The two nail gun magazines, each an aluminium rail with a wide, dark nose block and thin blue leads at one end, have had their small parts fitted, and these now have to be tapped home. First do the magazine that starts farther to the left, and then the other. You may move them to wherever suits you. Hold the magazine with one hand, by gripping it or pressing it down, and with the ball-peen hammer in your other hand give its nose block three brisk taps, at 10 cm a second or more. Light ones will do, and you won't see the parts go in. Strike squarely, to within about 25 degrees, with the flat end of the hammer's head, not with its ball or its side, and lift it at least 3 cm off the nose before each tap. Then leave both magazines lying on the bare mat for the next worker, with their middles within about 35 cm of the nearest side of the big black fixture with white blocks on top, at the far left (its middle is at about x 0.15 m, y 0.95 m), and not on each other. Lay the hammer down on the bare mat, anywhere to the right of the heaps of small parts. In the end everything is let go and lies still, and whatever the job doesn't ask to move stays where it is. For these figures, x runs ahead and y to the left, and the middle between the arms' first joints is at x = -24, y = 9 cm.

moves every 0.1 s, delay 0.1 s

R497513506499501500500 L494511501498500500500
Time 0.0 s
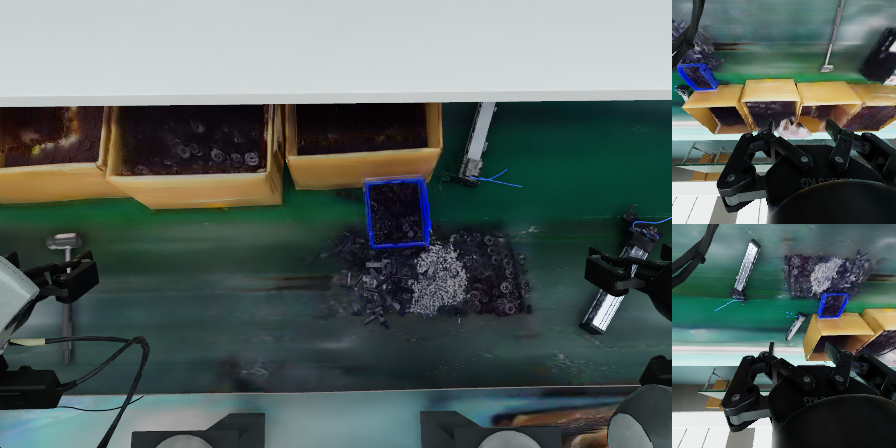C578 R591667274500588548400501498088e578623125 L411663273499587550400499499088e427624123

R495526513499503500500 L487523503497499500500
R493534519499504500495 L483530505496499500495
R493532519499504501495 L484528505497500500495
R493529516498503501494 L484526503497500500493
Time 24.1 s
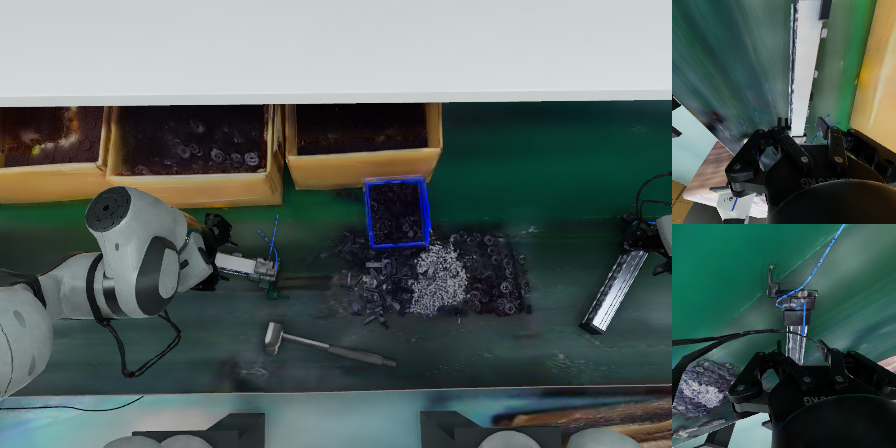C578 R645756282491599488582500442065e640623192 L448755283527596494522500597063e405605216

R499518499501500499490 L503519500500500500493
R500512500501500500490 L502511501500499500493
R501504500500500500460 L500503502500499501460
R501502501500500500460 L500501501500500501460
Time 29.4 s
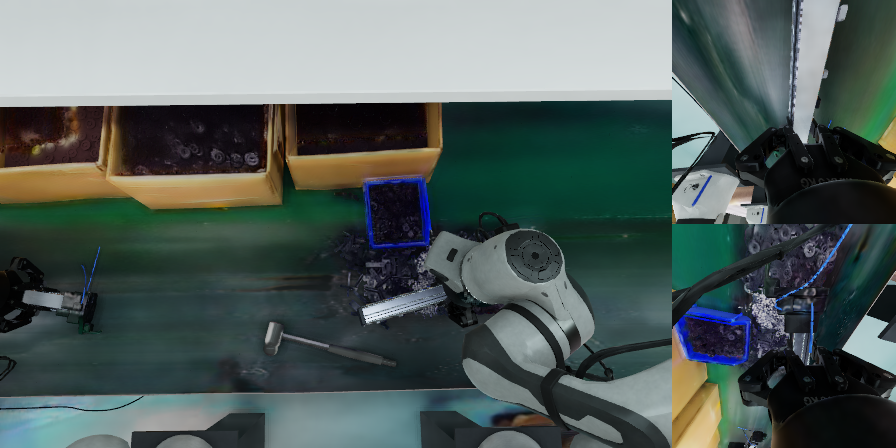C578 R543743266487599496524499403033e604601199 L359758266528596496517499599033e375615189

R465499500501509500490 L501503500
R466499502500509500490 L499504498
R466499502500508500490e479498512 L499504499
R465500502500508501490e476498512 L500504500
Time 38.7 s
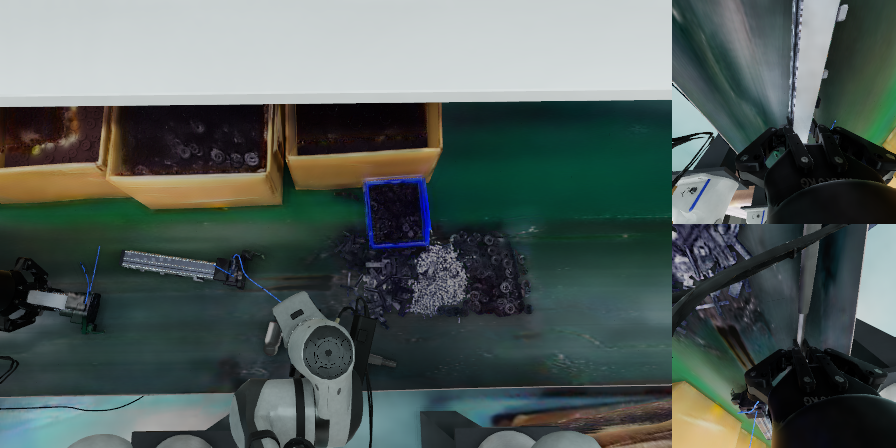C578 R480763247483598505475500403011e531612181 L359761266527596495517500599033e373616190

R485451507
R487452504e534479494
R495474503e516491493
R497491499
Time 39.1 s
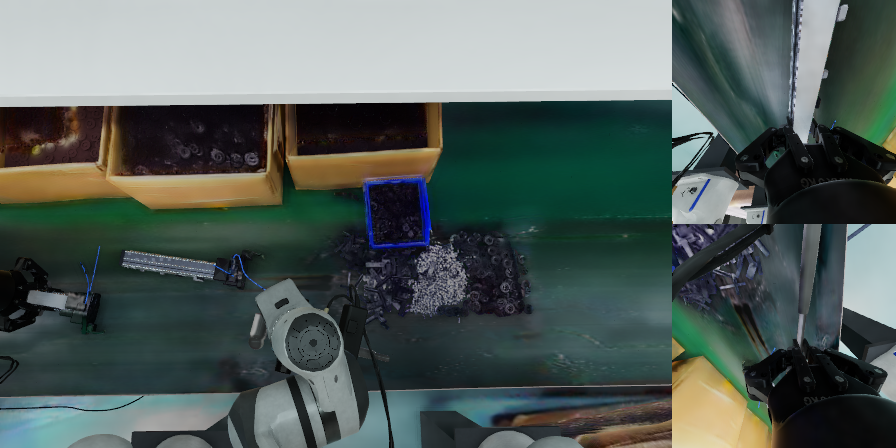C578 R475746249482598504475499403011e540607181 L359761266527596495517500599033e373616190

R501502499
R500500502
R498498501
hold
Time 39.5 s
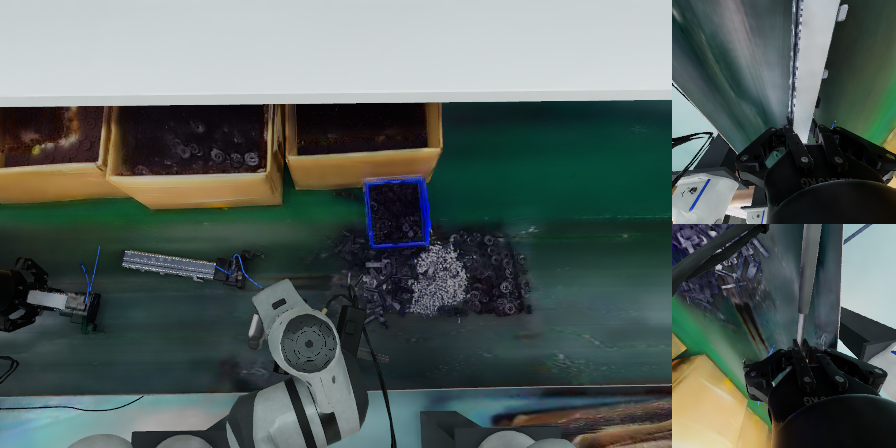C578 R475747249483598504475500403011e540607180 L359761266527596495517500599033e373616190

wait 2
R486498502497503501490
R473497504493506503490
R463496507491506504490
R466498507491506504490
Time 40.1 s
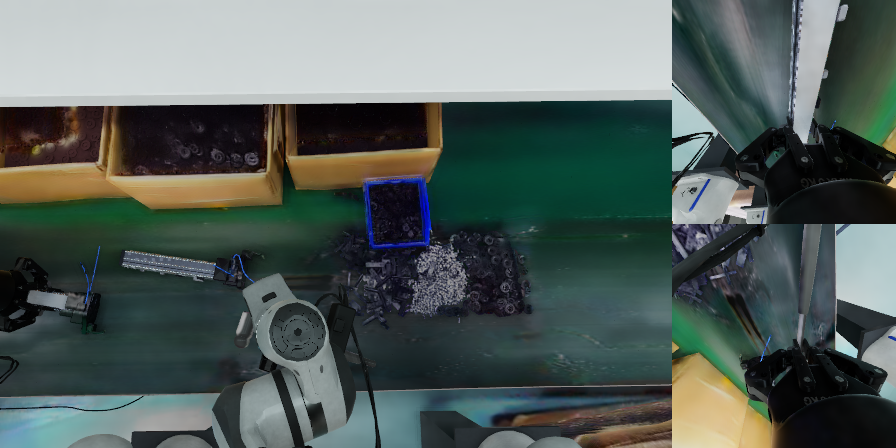C578 R466745250479598498469491405011e536609181 L359761266527596495517500599033e373616190

R468498506491507504490
R467498506490508504490
R466498508490508505490
R466499508491507506490
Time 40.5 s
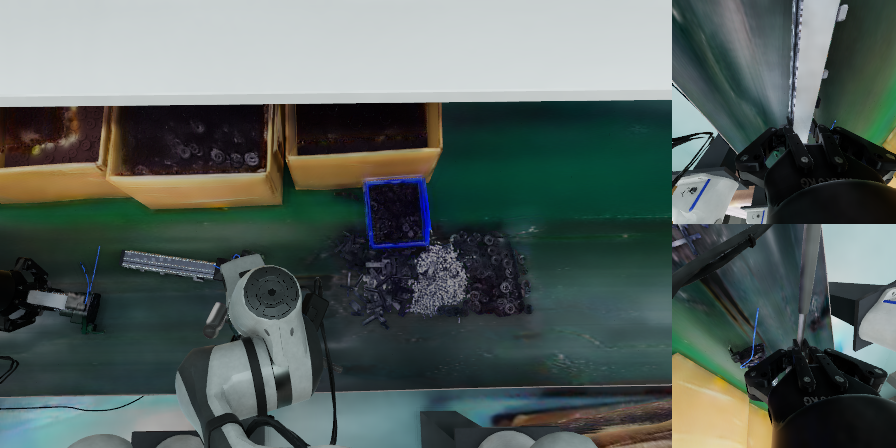C578 R455744252473596488461478411011e530613183 L359761266527596495517500599033e373616190

R466499509491507506490
R467500509490508506490
R467499510490508507490
R468499511490508507490e482519511
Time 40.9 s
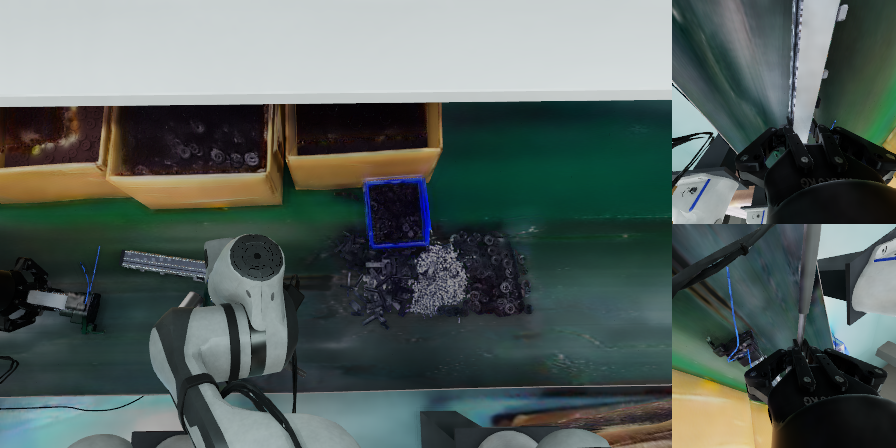C578 R439742256461590478453460421011e522619189 L359761266527596495517500599033e373616190

R467500510490509507490e483519511
R466500511490509508490
R467500511490509508490
R468498511490508509490
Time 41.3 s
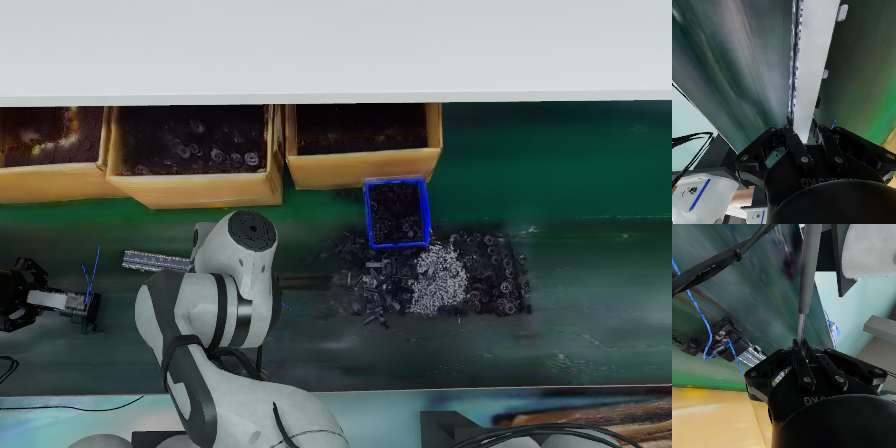C578 R426742260448581472448445435011e517626194 L359761266527596495517500599033e373616190

R466499509490508509490
R466500507490509509490
R466500504491509510490
R465498503492510511490e490516506
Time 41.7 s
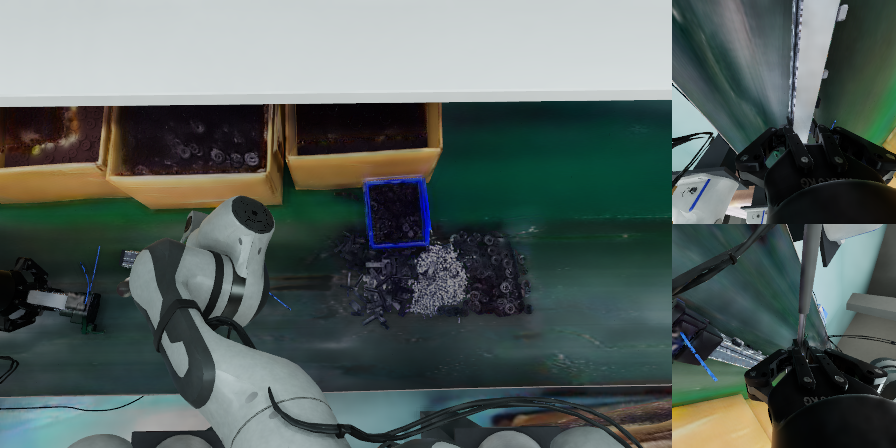C578 R414741263436571469449431448011e513632200 L359761266527596495517500599033e373616190

R465498499492510511490e490516502
R465498497492509511490
R466497494493509512490
R467497495494509513490
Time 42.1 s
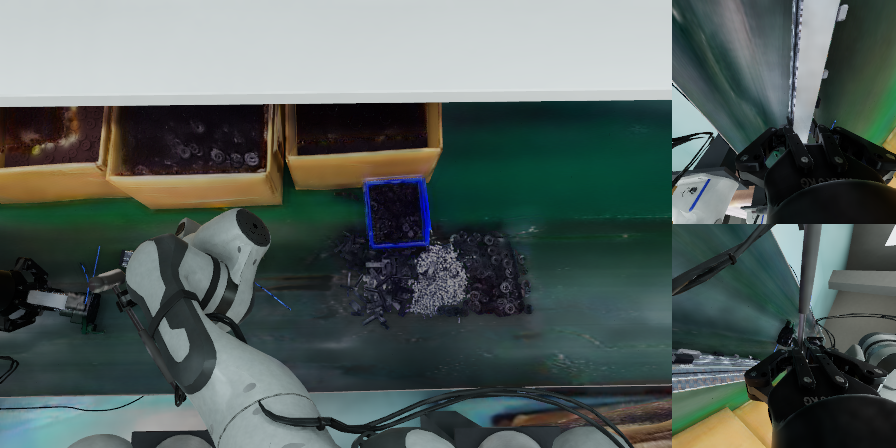C578 R398739262420554473456417466011e510638201 L359761266527596495517500599033e373616190

R468498490495509512490
R468497488495509512490e490515489
R469496486496509512490e489514484
R473497486497508511490
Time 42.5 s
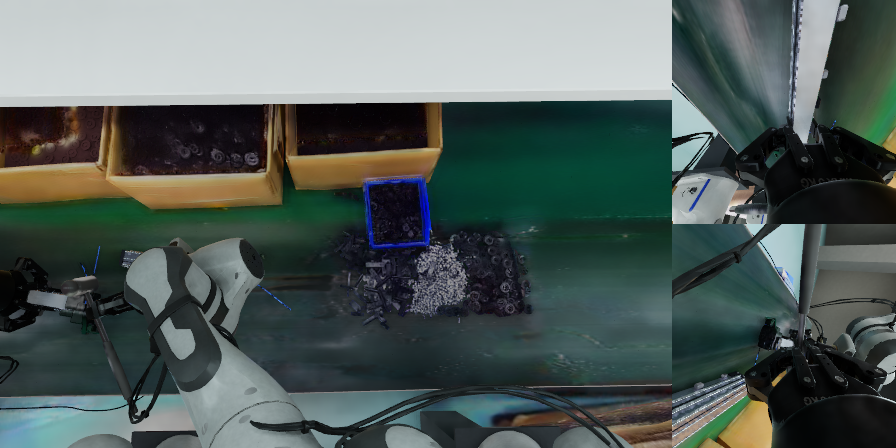C578 R385737257409537481467408478011e507641199 L359761266527596495517500599033e373616190

R483499490498505507490
R487498495499504506490
R487497495499504506490e495509490
R486499491499504506490e493511487
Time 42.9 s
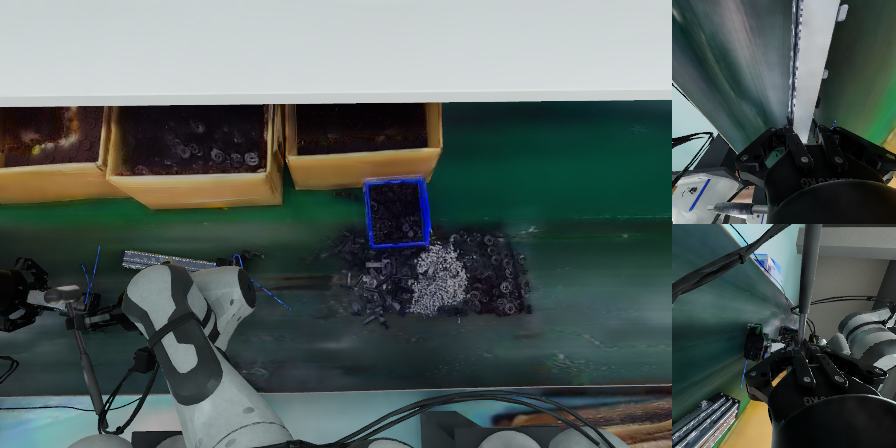C578 R379735254405528487475405482011e505645195 L359761266527596495517500599033e373616190

R489501491499503504490
R492498495499502504490
R495498501499502503490
R495500498
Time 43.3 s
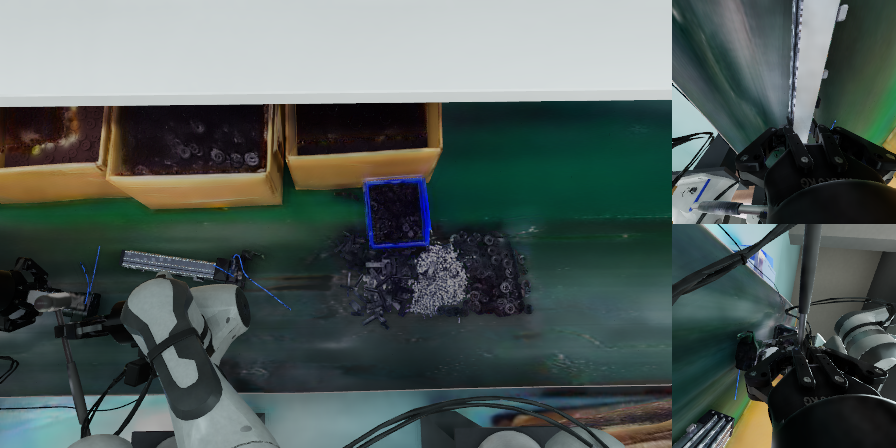C578 R375735251403523491479404484011e504647192 L359761266527596495517500599033e373616190

R493501495499501502490
R492500495500502503490
R493501496500502503490
R497501498
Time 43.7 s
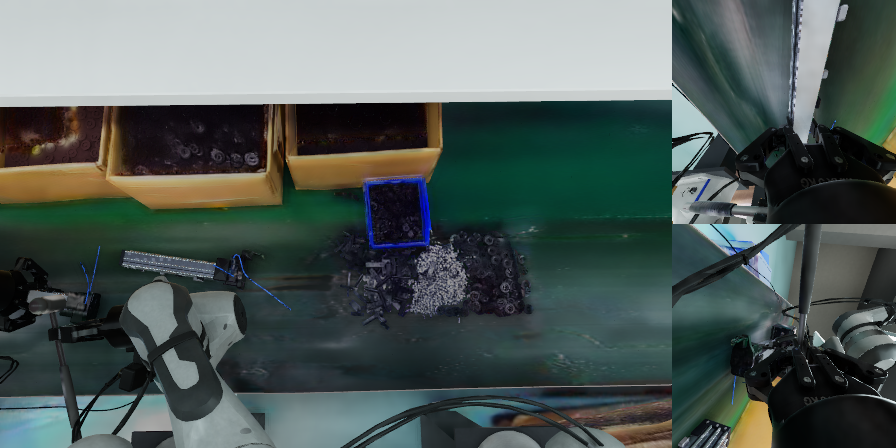C578 R373735249402520493481403485011e504648192 L359761266527596495517500599033e373616190

hold
hold
hold
hold
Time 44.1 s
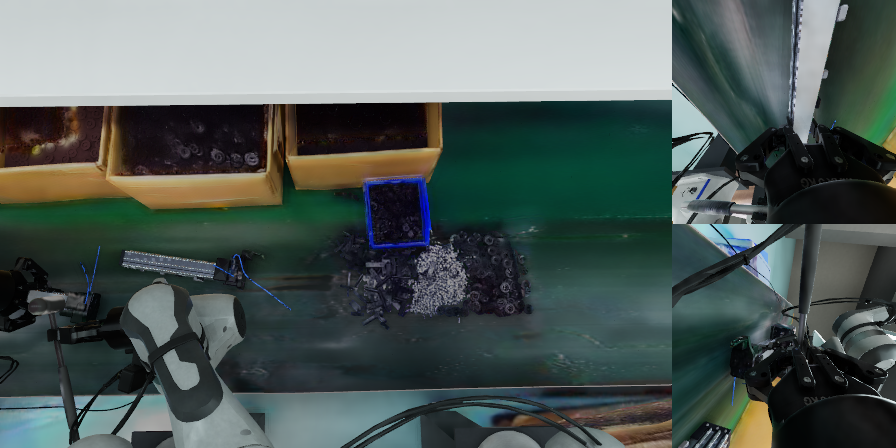C578 R373735250402520493482403485011e503649192 L359761266527596495517500599033e373616190

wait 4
R503515500492501500490
R507529500484503499490
R509539501482503499490
R508534501483503500490
R499502500498500501490e497506493
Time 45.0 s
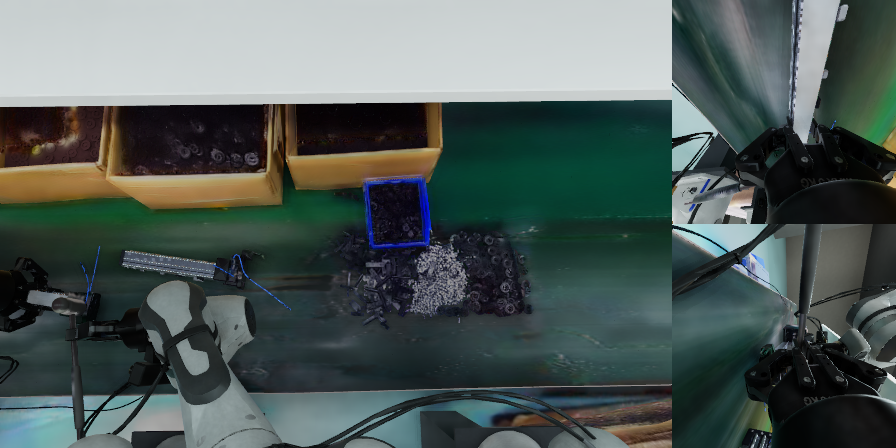C578 R376747250402518492481402510011e502652194 L359761266527596495517500599033e373616190

R495482499512498499490e499495483
R491468497518497499490
R491463497518497500490
R502496503503500500490
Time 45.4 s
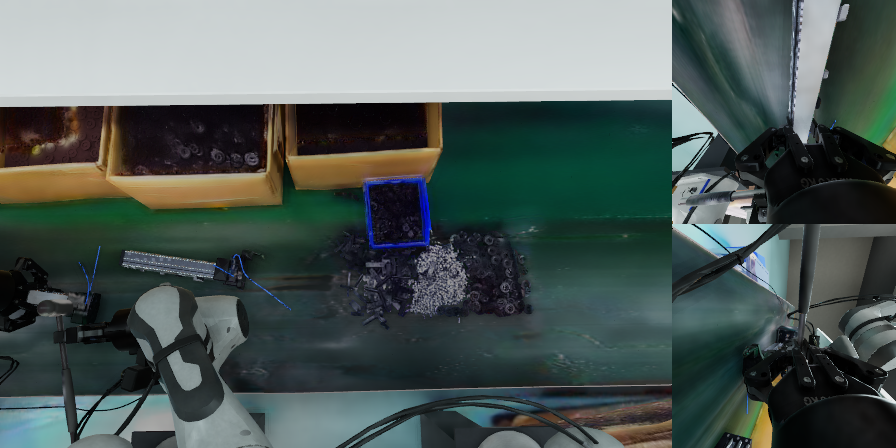C578 R372736249402519492482402487011e502652191 L359761266527596495517500599033e373616190

R509526502488503499490
R511543500483503499490
R508535501483503500490
R499500501498500500490
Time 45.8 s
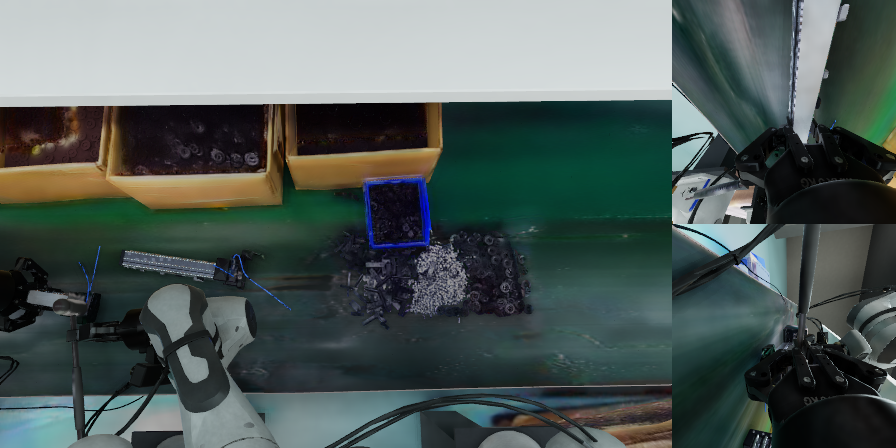C578 R376747249402518492481402509011e502653192 L359761266527596495517500599033e373616190

R495481500512498499490
R492467499517498499490
R491462498517497500490
R502497500502500499490
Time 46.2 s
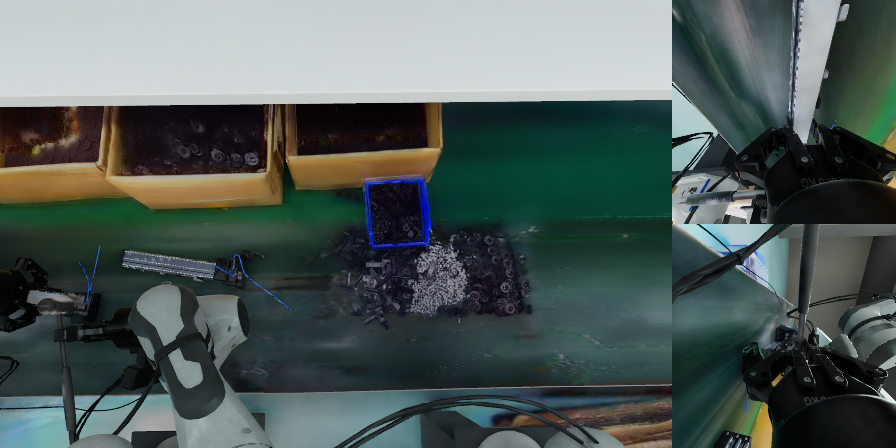C578 R372736249402519493482402487011e502652191 L359761266527596495517500599033e373616190

R508526500488502499490
R512543501483503499490
R508534501483503501490
R502514501491502500490
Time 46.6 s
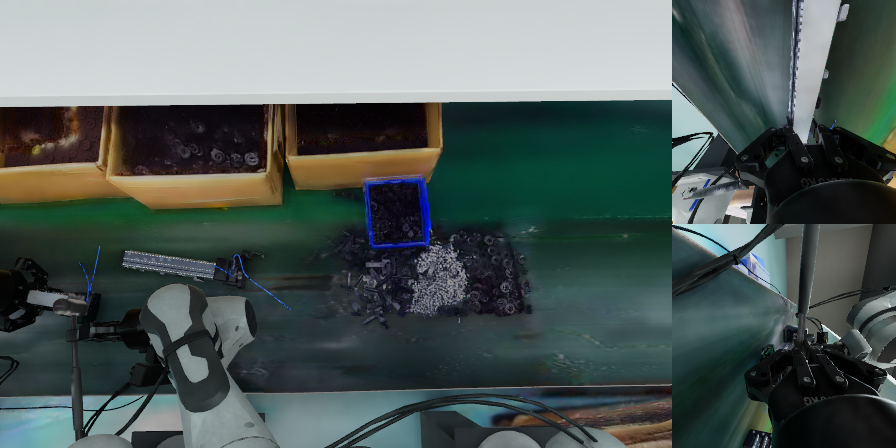C578 R376747249402518492481402509011e501654192 L359761266527596495517500599033e373616190

R499495500505499498490
R496482500515498498490
R492467500517497500490
R492464499517497501490
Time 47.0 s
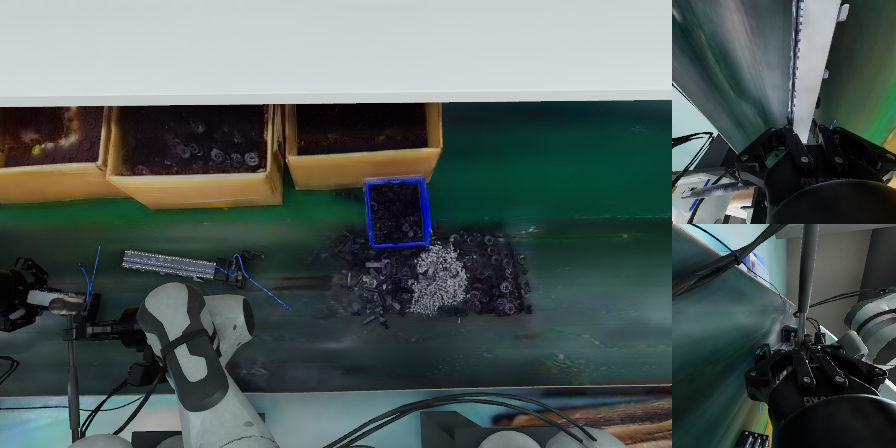C578 R374742250402519492481402497011e502653192 L359761266527596495517500599033e373616190

R497482499510498499490
R501497499
R502504499
hold
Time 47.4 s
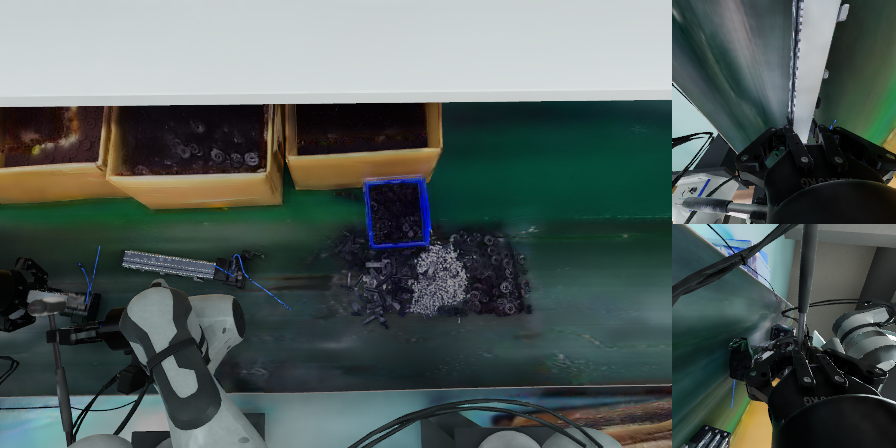C578 R373735249402520492482403485011e503650189 L359761267527596495517500599033e373616190

hold
hold
hold
hold
R512499508 L500500500500500500533
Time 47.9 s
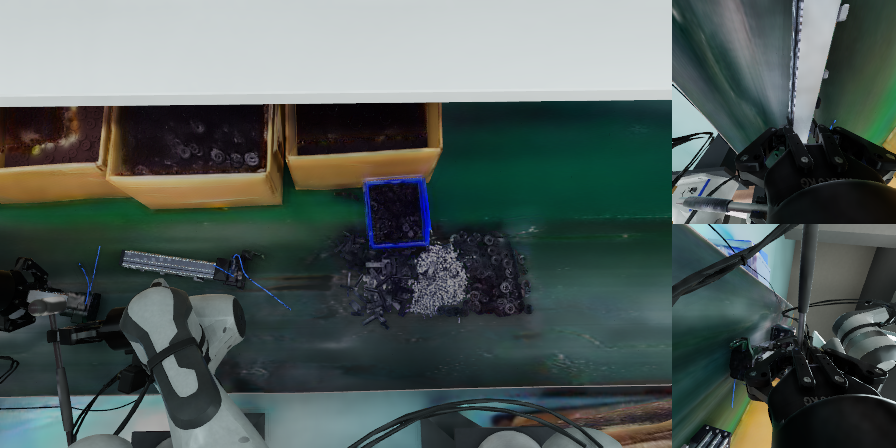C578 R373735249402520492482403485011e503649190 L359761267527596495517500599033e373616190

R523498516500501500490 L500500500500500500533
R531496520 L500500500500500500533
R529496517 L500501499500500500525
R525497513 L497486500500500500516
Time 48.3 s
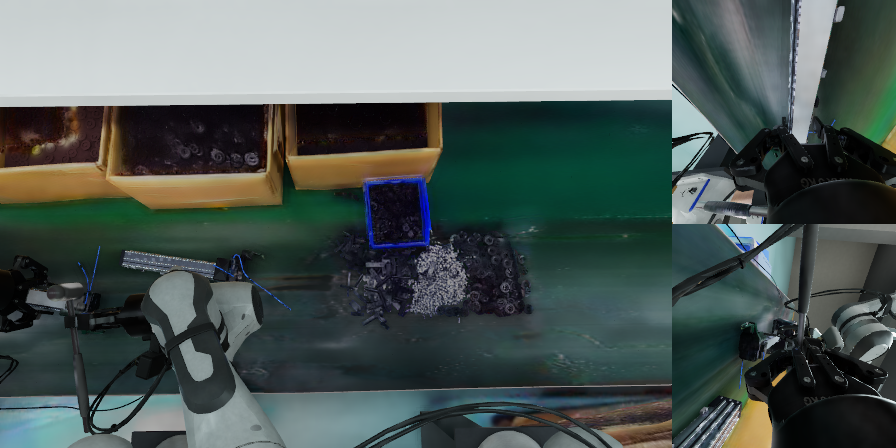C578 R383734257402520493481403485011e505645191 L359760267527596496517500599057e375615190

R522498511500501501490 L494472501500500500508
R519498509 L492465500
R523498509e508486509 L504468503
R527498511e510485510 L516472506
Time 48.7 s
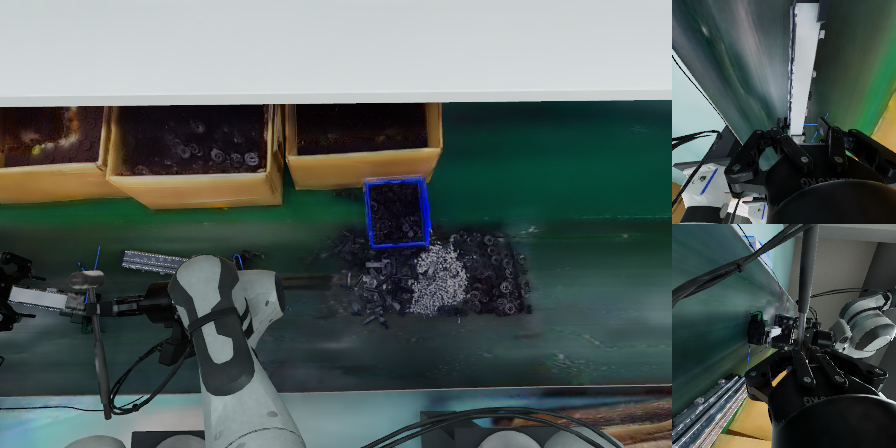C578 R391734262402520494481403486011e507641194 L357749268527596496517500599065e381610188

R520497508 L514481503
R520498505500500500490 L519492502e511493497
R523500503 L527500504e504497496
R534499507500501500490 L534502506
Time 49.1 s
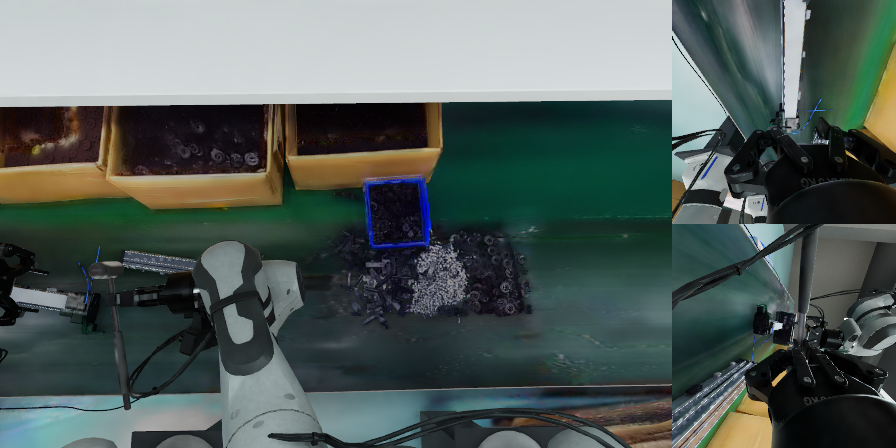C578 R400734265402520495481403486011e509637196 L366743270528596495517500599065e387606189

R536497507 L532502506500499502500
R534500503500501501490 L532503505
R532500501 L532503505
R533500499 L531503505e504498501
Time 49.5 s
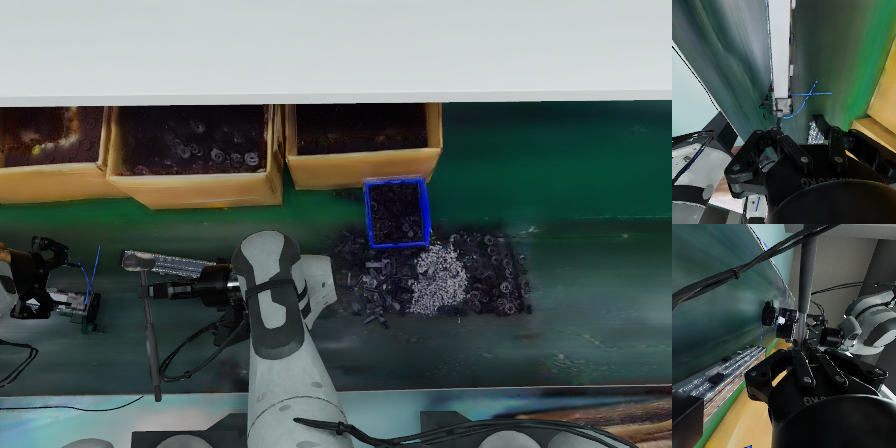C578 R415734268402519497481403486011e513632198 L380745272526596495517501599065e391605190

R534500499500501500490 L531502506e502499501
R534501497 L532503506
R533500496 L532503506501500501500
R532500495500500501490 L533503506
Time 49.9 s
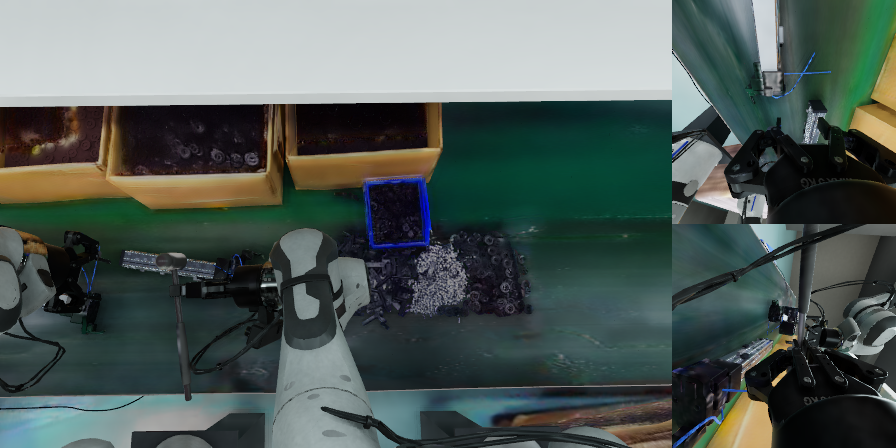C578 R429734268402520498481403487011e516627198 L393746275526596495517500599065e393604192

R533501496 L532503506
R533501495501501501490e505494497 L532503506
R533500496e504494496 L532502506
R519499497 L532503506501499501500
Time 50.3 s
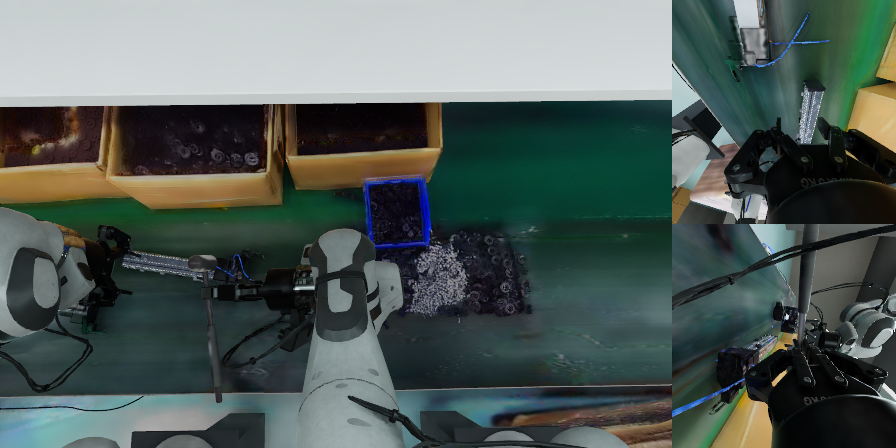C578 R442735267402519499481403487011e518625199 L407747277526596495517500599065e395603195

R505499498 L531503506
R497498500 L519502504
L516501504
L516501504e499502506
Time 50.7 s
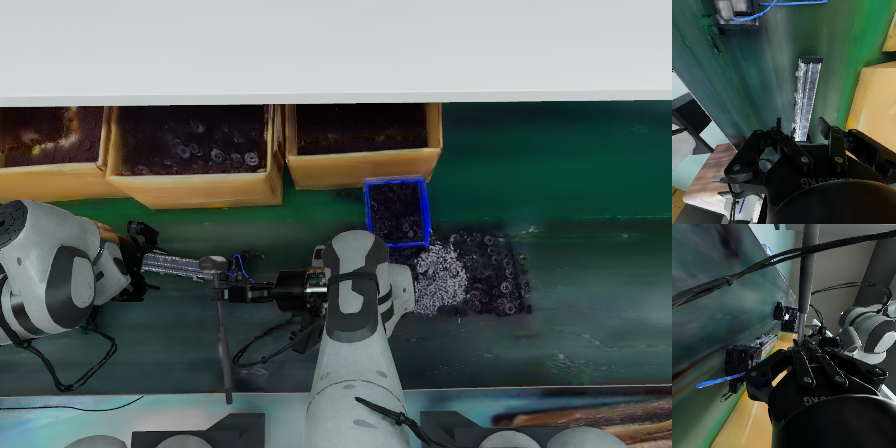C578 R444735267402519499481403487011e519624198 L416747279525597496516500599065e398602199

L522502505e500502508
L512502503
L507501502
L508501502500500501500
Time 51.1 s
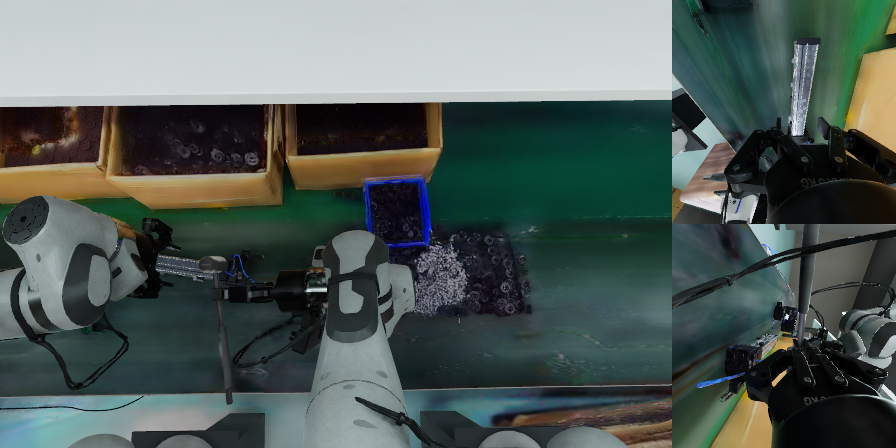C578 R444735267402519499481403487011e519624198 L421748280525597496516500599065e399603201

L512501503
L510501502
L506501502
L506501502
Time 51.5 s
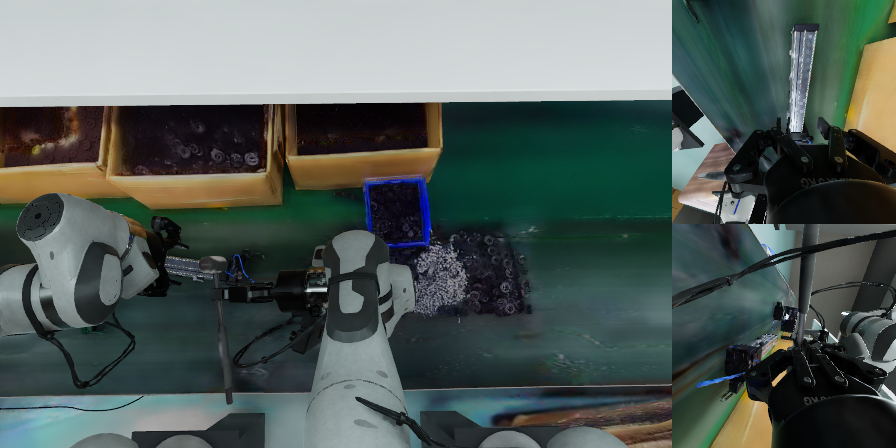C578 R444735267402519499481403487011e519624198 L426748281524597496516500599065e400602202

L508501502
L507501502
L503501501
hold
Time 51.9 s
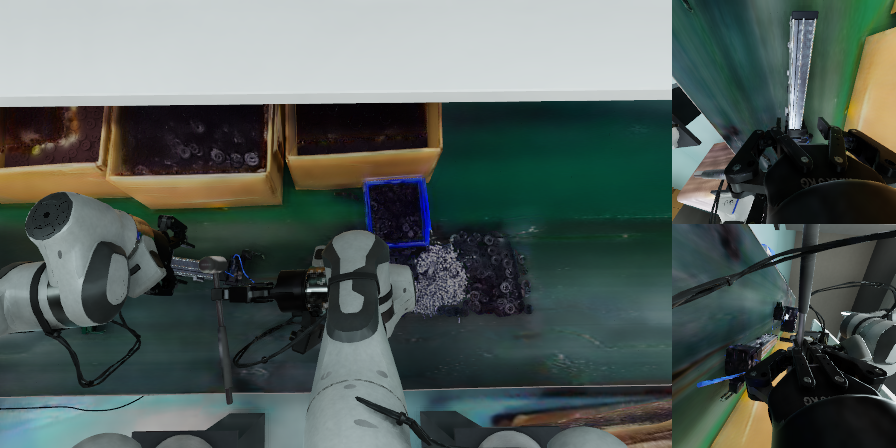C578 R444735267402519499481403487011e519624198 L428748282524597496516500599065e401603203

hold
hold
L502510500
L505519499
L506517499
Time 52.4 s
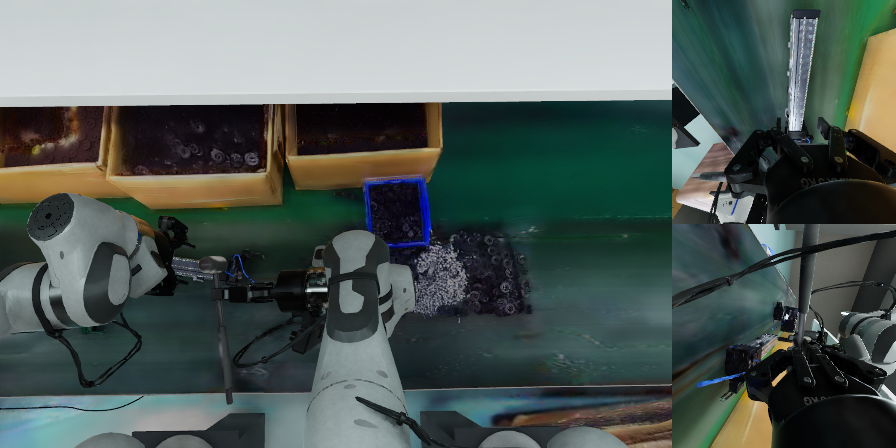C578 R444735267402519499481403487011e519624198 L429752281524597496516500599065e400603206

L504513500
L501512500
L505513500
L505510500
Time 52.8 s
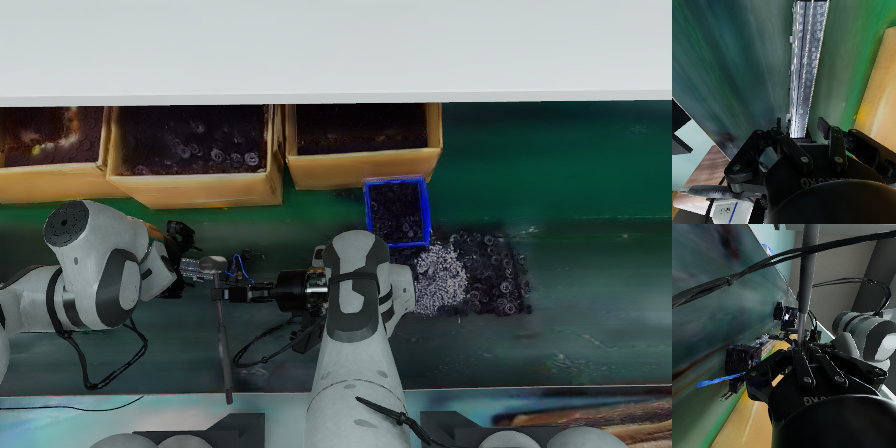C578 R444735267402519499481403487011e519624198 L430757281524597496516500599065e399605211

L502508500
L502508500500500499490
L502508501500500499490
L502507501500500500492
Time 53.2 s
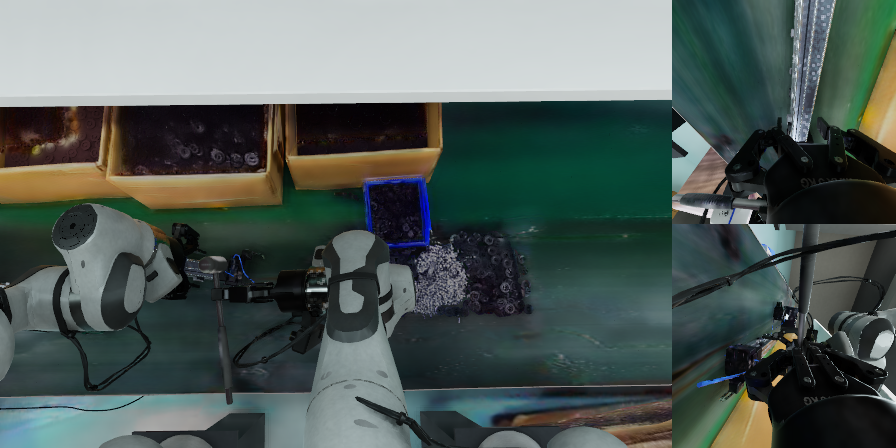C578 R444735267402519499481403487011e519624198 L431760281524597496516500599059e398607214

L502504501500500500460
L502501500500501500460
L500500500500500500460
L500501500500500500460
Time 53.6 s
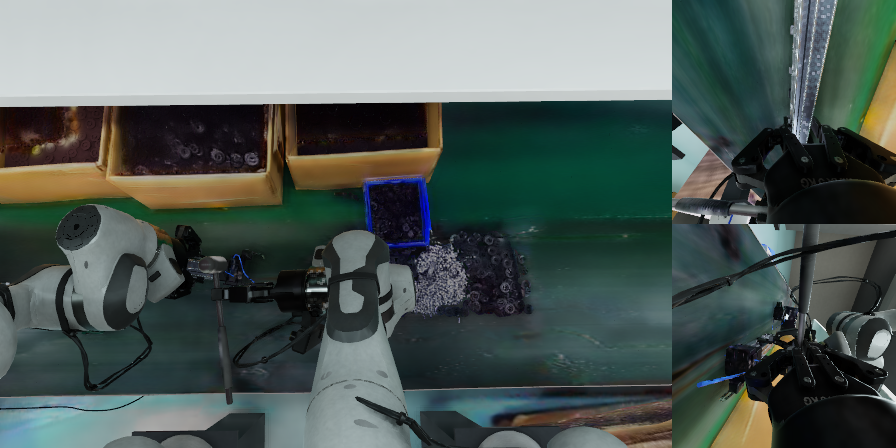C578 R444735267402519499481403487011e519624198 L431761281524597496516500599034e397608215

L501500500500500500466
L501499500500500500468
L501499500500500500468
L501499500500500500468
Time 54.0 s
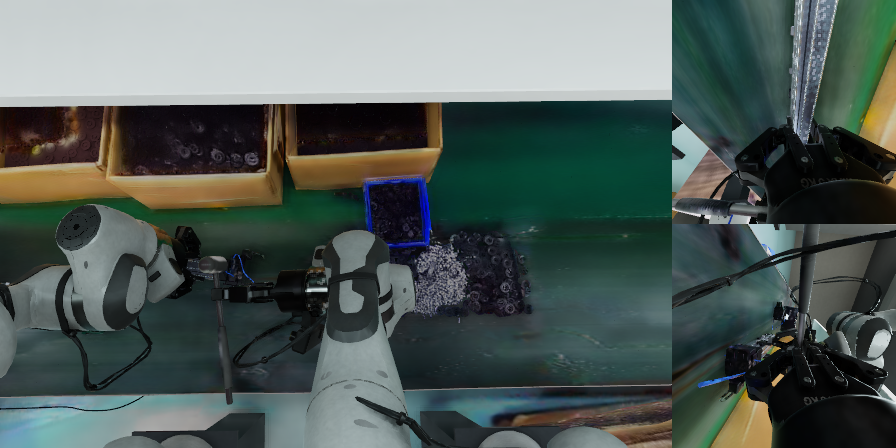C578 R444735267402519499481403487011e519624198 L431761281524597496516500599033e397608215

hold
hold
R504514499492502499490
R507529498484504498490
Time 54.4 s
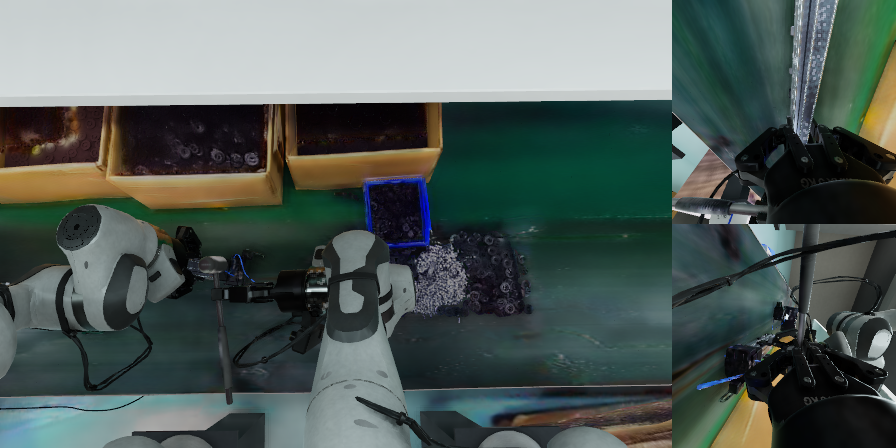C578 R444736267402519499481402491011e518626200 L432761281524597496516500599033e397608215

R509539498481504498490
R507536499482504499490
R499506501498501500490
R495484503512498498490
